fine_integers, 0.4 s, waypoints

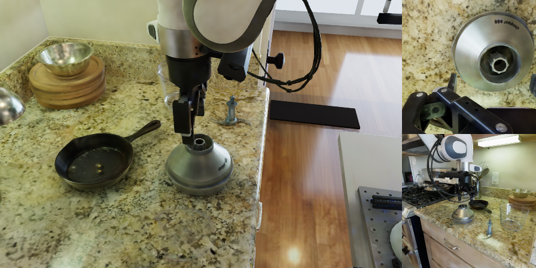R 456 -60 107, -5 -2 -100, -2 100 -2, 87. Camera 315 467 517, 19 -77 -61, -97 -24 0
45626,-5953,10709,238,-30931,352,8717

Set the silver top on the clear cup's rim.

44028,-4911,10665,35,-31367,27,8760
